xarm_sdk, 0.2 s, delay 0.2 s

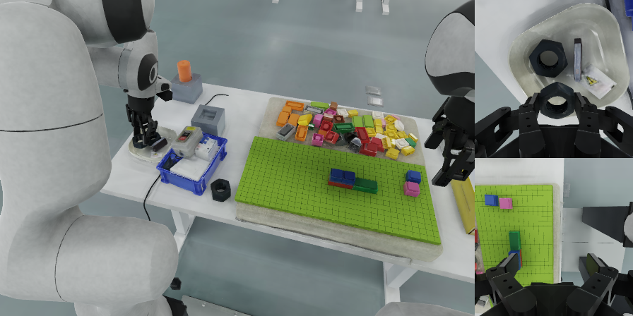R 332 -247 267, 1 1 -100, -100 -1 -1, 85. L 483 481 15, -21 13 -97, -48 -88 -1, 42. Camera -115 2 679, 65 18 -74, 26 -96 0
right.set_servo_cartesian([332.4, -246.9, 267.2, -179.2, 0.5, -89.4])
right.set_gripper_position(849)
left.set_servo_cartesian([483.1, 481.5, 14.8, -179.1, 14.5, -28.5])
left.set_gripper_position(424)

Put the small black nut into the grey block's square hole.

right.set_servo_cartesian([332.4, -247.0, 267.2, -179.2, 0.5, -89.5])
left.set_servo_cartesian([475.8, 478.2, 30.0, -179.9, 15.2, -29.4])
left.set_gripper_position(26)
